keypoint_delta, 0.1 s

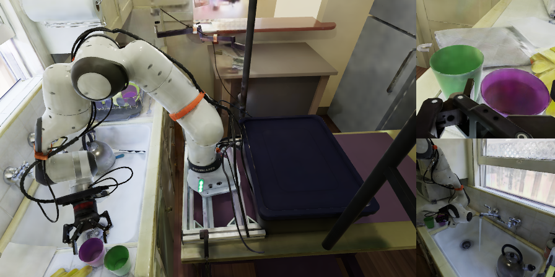R -378 779 318, 37 30 -88, -92 0 -39, 89. Camera 862, 0 67 74, 100 0 0

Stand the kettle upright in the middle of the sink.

R500499500
